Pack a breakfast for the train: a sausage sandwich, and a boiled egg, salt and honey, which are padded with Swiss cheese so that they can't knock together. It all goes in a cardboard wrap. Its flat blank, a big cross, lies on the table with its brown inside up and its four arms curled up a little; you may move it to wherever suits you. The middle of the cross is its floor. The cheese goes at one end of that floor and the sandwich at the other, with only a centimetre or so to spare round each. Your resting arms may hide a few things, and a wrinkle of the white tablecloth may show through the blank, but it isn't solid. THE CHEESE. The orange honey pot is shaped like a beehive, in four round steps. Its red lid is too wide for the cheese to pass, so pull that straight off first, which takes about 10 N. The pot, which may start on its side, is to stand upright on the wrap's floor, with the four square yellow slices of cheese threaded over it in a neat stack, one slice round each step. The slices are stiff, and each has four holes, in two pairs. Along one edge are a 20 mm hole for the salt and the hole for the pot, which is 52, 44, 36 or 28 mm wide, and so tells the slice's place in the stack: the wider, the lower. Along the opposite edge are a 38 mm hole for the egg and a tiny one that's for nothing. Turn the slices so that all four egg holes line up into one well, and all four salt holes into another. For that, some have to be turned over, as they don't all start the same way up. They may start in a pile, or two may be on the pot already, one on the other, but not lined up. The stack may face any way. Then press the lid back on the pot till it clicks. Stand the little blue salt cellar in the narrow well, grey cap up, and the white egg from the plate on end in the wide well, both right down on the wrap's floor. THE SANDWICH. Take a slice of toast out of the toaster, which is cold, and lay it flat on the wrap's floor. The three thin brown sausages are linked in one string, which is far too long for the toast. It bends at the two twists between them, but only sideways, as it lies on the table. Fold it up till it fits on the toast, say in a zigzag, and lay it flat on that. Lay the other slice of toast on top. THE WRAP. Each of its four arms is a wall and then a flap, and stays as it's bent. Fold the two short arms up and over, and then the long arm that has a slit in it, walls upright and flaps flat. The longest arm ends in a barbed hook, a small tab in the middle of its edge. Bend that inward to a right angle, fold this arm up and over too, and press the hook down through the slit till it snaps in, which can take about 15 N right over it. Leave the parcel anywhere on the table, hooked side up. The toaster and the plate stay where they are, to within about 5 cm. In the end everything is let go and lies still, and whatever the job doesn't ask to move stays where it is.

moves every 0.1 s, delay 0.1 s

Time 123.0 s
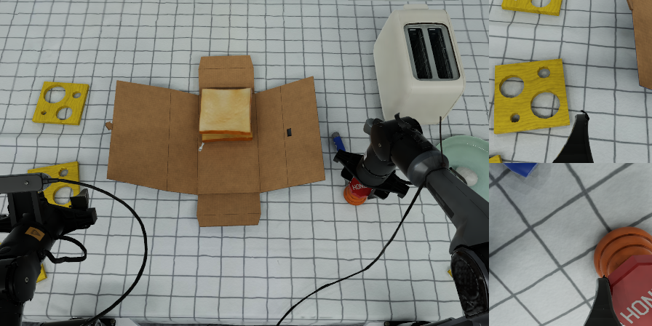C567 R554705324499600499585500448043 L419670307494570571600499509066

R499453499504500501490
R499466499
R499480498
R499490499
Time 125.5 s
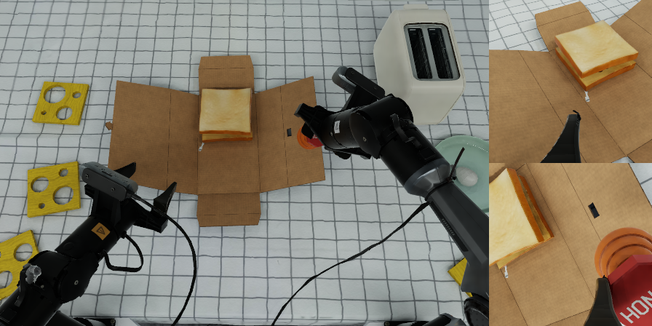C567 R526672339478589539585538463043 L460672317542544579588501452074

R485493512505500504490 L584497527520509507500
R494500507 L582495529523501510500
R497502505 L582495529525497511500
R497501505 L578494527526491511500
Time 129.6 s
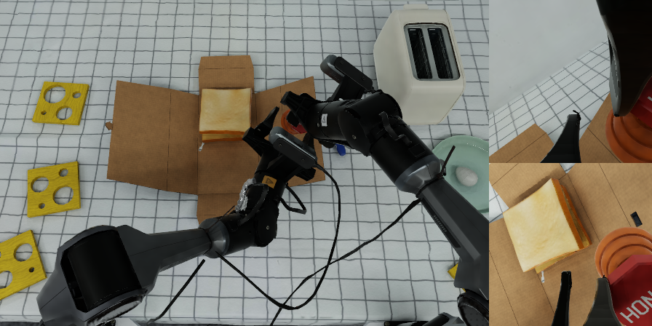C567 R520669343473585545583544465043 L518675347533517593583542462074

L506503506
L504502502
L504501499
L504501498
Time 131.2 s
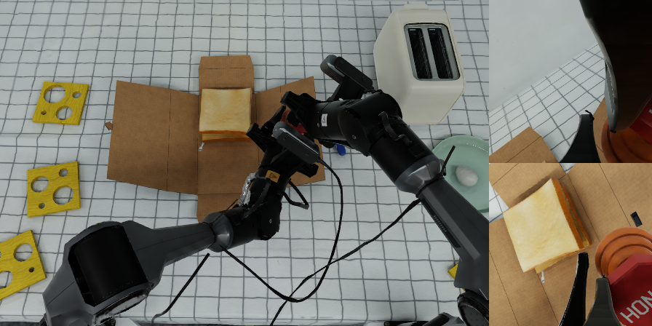C567 R520669343473585545583544465043 L519676349535519592582542460049

L500500499500500500460
L500500499500500500460
L499500499500500500460
R502495498 L498503501
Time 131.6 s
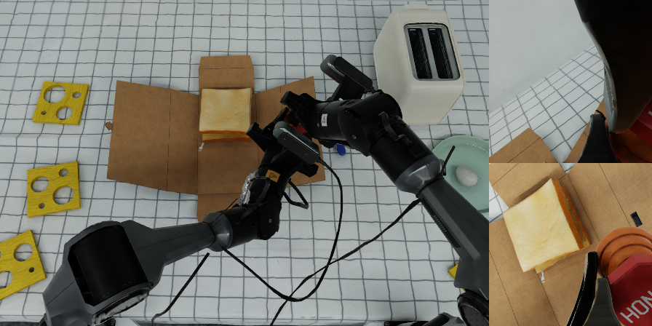C567 R520669343473585545583544465043 L519676349535519592582542460049

R503491496 L497507503
R504487493 L496511504
R506484491 L495514505
R506480489 L493518507
R506477488 L490522509498498501490
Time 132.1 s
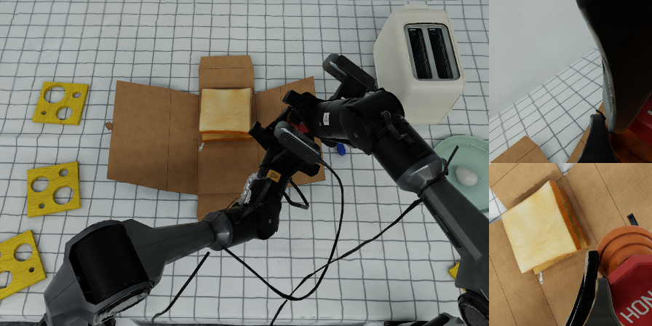C567 R521668343474586545583544465043 L521675349538516591581542459049

R504479489 L488523509497497501490
R503482490 L486525509496496502490
R501484491 L484527509495495502490
R500484491 L484527509494495503490
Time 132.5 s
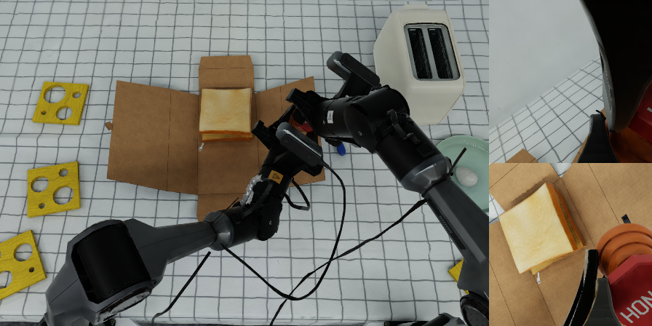C567 R522667342475586544583543464043 L522673349540512591581542459049

R500484491 L484528509494495503490
R500484491 L484528509494495503490
R500484491 L484527509494495503490
R500485491 L484527508494495503490
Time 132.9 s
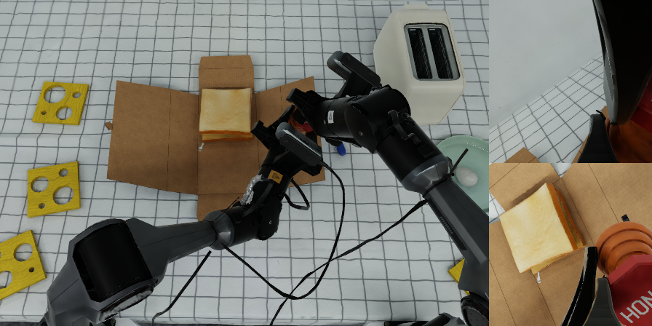C567 R523665342475586545583543465043 L521676350539514591581543459049

R500496495 L491512503496497500490
R499505498 L496502500
R499507499 L497501499
R499506499 L497501499
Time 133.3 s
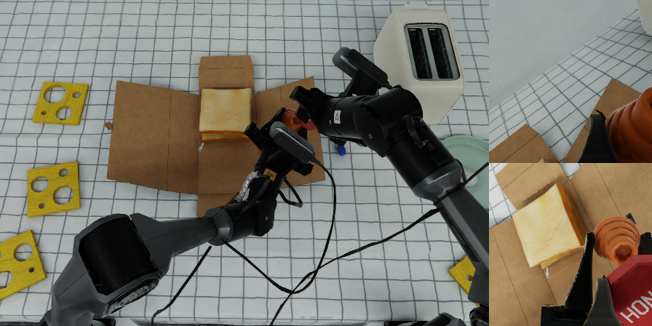C567 R523660340473584547582545466043 L518681352536518592581543460049

R499507499 L497501499
R500507500 L497501499
R500507500 L497501499
R500506500 L497500499
R499506500 L497500499
R499506500 L498499500
R500506500 L498498500
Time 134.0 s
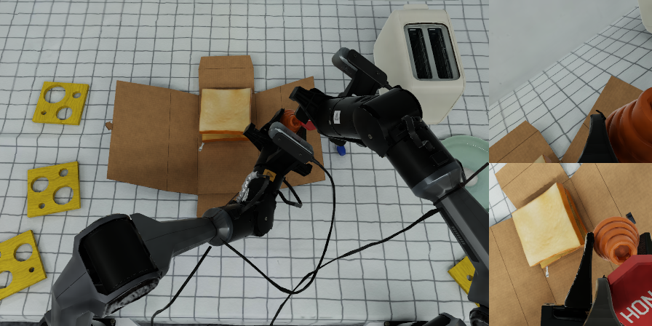C567 R523660340473584546583545466043 L518682351535519592581543460049

R500506500 L498498500
R500506500 L498498500
R500506500 L486506499496495495490
R500506500 L474514497492490492490
R504514489497498497490 L454526495486482486490
R509521478496495495490 L440532494483475481490
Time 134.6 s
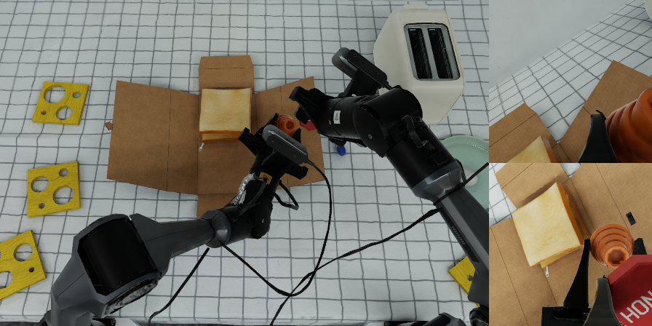C567 R523661340473585546583545466044 L513686350531524592585537461049

R515543466491492490490 L430537493483469477490
R517559460487491487490 L425539493484465477490
R517574458483490484490 L432535494487466479490
R517580459481489483490 L440532495490469482490
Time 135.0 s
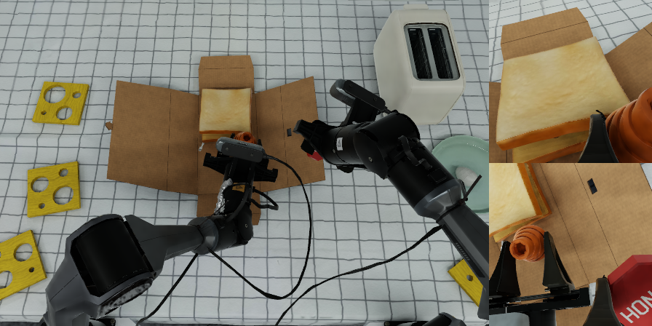C567 R527674328479592534589532468044 L492699348507539592599512487049

R516578466481489483490 L462526497495480489490
R515578472480489483490 L479524499499489495490
R511565483486492487490 L491519500500496499490
R507553490491494491490 L496514500
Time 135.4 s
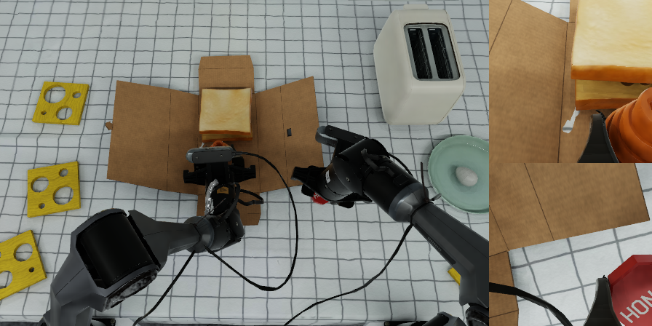C567 R532700315494600508597507475044 L480709347492545589599498510049

R504536497496497496490 L498510501
R503525500499498498490 L498508501
R503519500 L498509501
R502517500 L498509501
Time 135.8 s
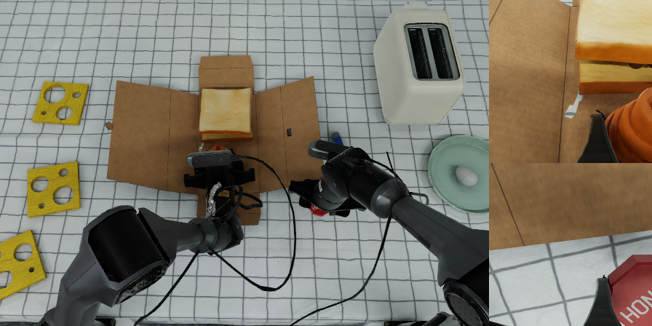C567 R533708315496600506597505478044 L480712346492546589599498510049

R503517499 L498506501
R503517499 L498502501
R504514499 L498501501
R504511499 L498501501
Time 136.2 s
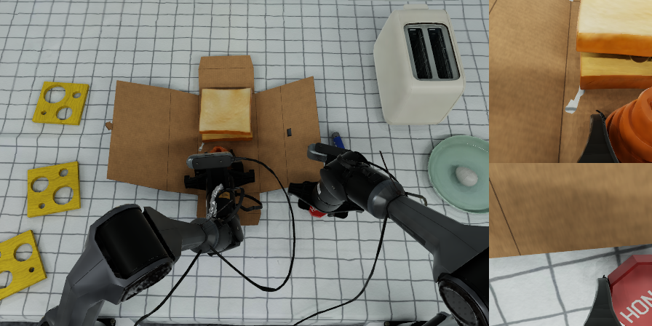C567 R532711315496600506597505478044 L480713347492545589599498510049

R504508498 L498501500
R504508498 L498501500
R504507498 L498501500
R504507498 L498501500
R504507498 L498501500
R504507499 L498501500
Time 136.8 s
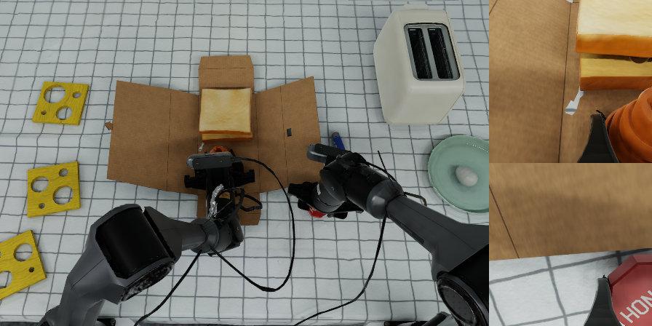C567 R532712315496600506597505478044 L480713347492544589600498510049

R504507498 L498501500
R503506499
R503505499
R503505499
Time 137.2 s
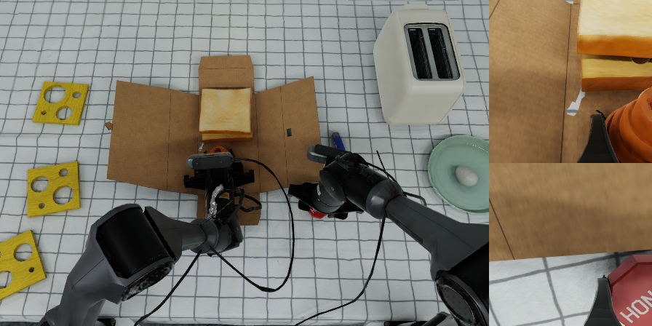C567 R533712315497600506597505478044 L480713347492544589600499509048

R503505499
R502505499
R502504499
R502503499
R502503499
R502503499
R502502500
R501502500
R501502500
R501502499
R501502500
R501502500
R501502500
R501502500
R501502500499500499523 L500500500500500500525
